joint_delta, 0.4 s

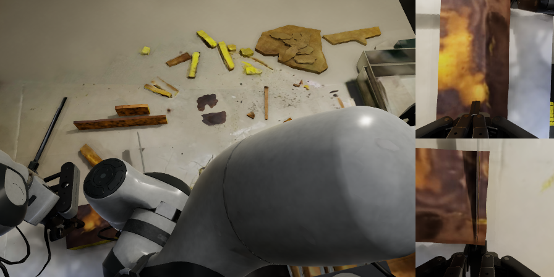R joints 39 21 19 -130 0 145 52, 246 141 36, -14 -3 -99, 8 -100 1, 17. L joints 20 -3 -11 -159 -14 141 106, 310 325 57, -23 -19 -95, -97 -6 24, 0. Camera 147 21 772, 43 -8 -90, -19 -98 0

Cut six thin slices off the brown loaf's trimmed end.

R497492505496505499496483 L496535498519482511513499
